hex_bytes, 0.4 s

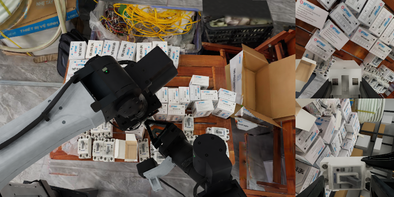R 13 531 123, -64 41 65, -35 -91 23, 50. L -16 513 162, 14 98 15, 84 -20 51, 30. Camera 703, 0 93 36, 100 0 0

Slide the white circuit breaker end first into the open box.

7FE80080080A8027FF7D0800800800800800800D83
